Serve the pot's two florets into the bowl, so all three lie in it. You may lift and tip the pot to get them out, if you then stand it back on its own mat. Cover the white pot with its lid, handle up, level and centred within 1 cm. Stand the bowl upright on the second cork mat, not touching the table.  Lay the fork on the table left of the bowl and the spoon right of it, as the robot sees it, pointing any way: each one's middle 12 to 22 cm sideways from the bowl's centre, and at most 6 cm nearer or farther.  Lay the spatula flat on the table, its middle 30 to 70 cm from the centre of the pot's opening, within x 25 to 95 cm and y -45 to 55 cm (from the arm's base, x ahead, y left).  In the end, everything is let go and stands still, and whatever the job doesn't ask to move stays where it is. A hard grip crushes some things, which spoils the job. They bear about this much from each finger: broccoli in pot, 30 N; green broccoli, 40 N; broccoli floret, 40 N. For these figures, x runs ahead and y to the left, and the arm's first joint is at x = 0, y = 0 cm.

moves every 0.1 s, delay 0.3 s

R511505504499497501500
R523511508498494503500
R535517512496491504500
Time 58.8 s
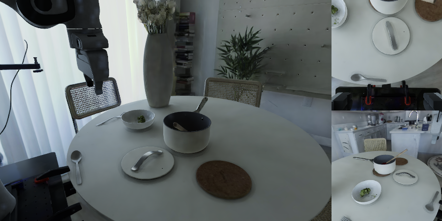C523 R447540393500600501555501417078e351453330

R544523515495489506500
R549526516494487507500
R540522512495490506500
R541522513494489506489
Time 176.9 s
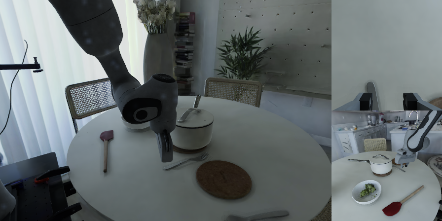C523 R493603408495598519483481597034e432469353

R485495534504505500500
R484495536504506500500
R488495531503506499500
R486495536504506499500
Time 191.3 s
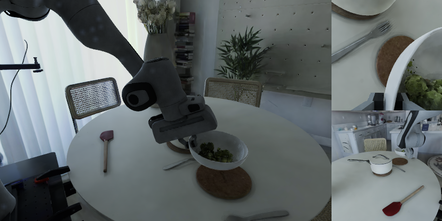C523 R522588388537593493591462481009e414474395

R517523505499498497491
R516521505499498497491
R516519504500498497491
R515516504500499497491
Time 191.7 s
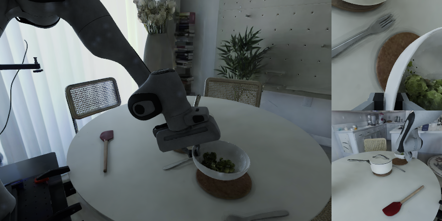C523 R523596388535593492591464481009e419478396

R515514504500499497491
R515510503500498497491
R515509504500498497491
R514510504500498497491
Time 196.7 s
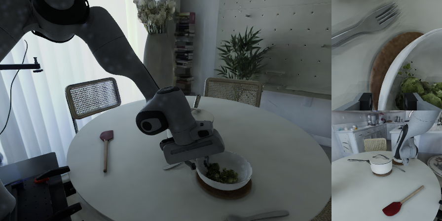C523 R529608391538592493590461482034e428489397

R495488500
R491478500
R485459499
R478444499
R473434497
R470429494
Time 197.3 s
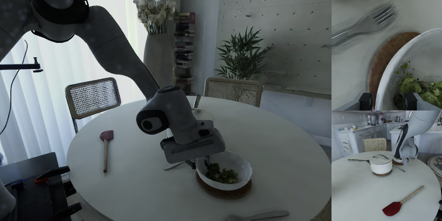C523 R530605390539592492590460482034e425486397

R471439492
R472453491
R475473493
R479488494
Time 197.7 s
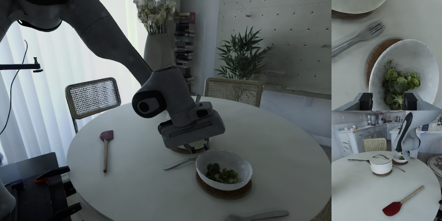C523 R527587390541591492589459482034e417477397

R483496496
R486499497
R488499498
R489498498
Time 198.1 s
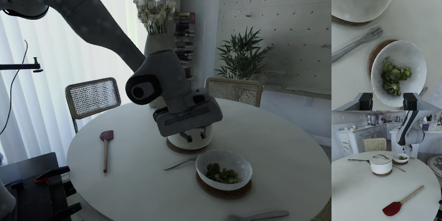C523 R524580389539592493590460481034e411471394

R491497499
R493497499
R496497500
R499498500
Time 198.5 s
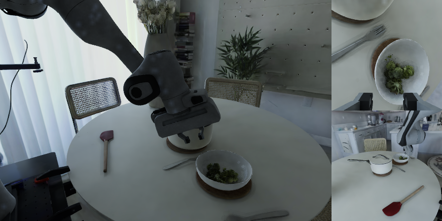C523 R522581388538592492590461482034e410470394

hold
hold
R502501500
R502501500
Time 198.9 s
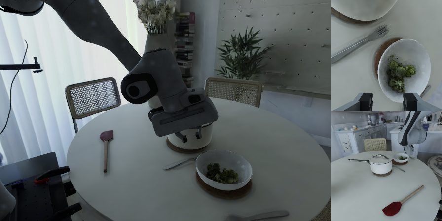C523 R520580388538592493590461482034e409469393

R502501500
R502501500
R502501500
R502501500
R502501500
R502501500
R502501500
R502501500
R502501500
R502501500
R502501500
R502501500
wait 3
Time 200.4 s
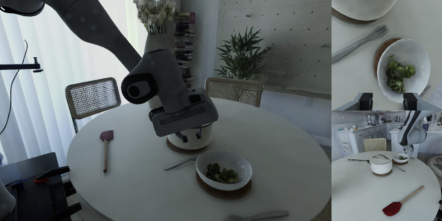C523 R521580388538592492590461483034e409469393

done
